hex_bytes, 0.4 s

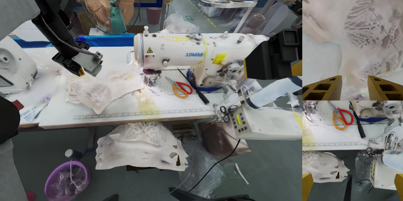R 250 145 177, -4 87 48, 100 0 7, 94. L -241 310 345, 0 98 19, -43 18 -89, 28. Camera 459, 4 83 55, 100 -5 0

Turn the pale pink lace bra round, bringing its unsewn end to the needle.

8008008008008008000007FA801801800800800B26
